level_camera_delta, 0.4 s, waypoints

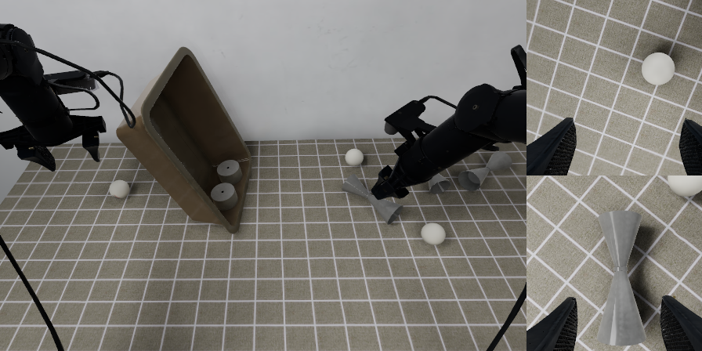R 216 447 399, -26 91 31, 77 1 64, 53. L -344 381 415, -12 97 19, 95 5 32, 65. Camera 535, -2 72 69, 100 3 0

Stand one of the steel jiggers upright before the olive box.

R500500500500500500499 L522555527494505492501
